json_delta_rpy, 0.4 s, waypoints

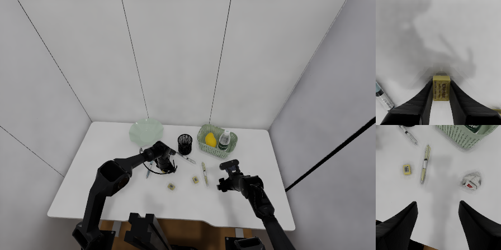R 244 -243 180, 43 15 -89, 35 -94 1, 59. L 353 65 17, 0 0 -100, -48 -88 0, 21. Camera -83 -67 965, 63 2 -78, 5 -100 2

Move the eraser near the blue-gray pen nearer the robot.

{"right": {"position": {"x": 0.8, "y": 0.9, "z": 2.2}, "rotation": {"roll": 0.6, "pitch": -0.2, "yaw": -0.3}, "grip": 0.61}, "left": {"position": {"x": -20.5, "y": 9.6, "z": 49.4}, "rotation": {"roll": -0.2, "pitch": 0.1, "yaw": 0.3}, "grip": 0.16}}
